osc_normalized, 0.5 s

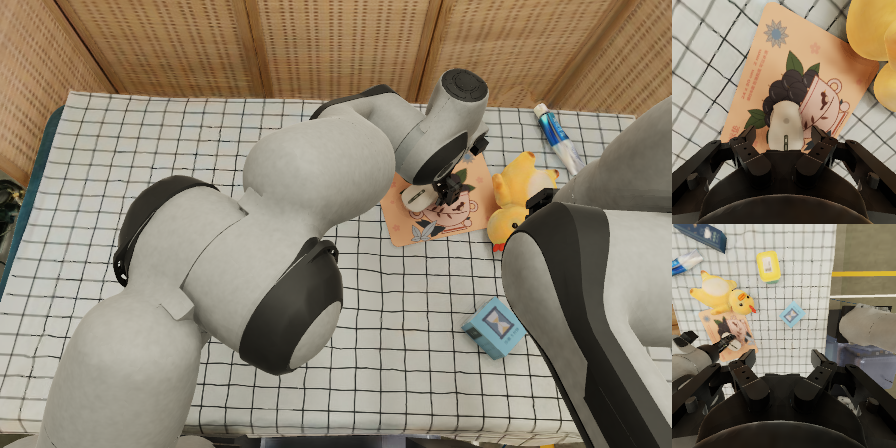R 327 -244 319, -1 1 -100, -100 -1 1, 85. L 582 -166 40, 0 -2 -100, -76 -65 1, 85. Camera 146 3 880, 37 2 -93, 6 -100 0

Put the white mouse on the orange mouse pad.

[0.000, 0.000, 0.000, 0.000, 0.000, 0.000, -1.00, 0.004, 0.000, 0.146, 0.000, 0.000, 0.000, -1.00]
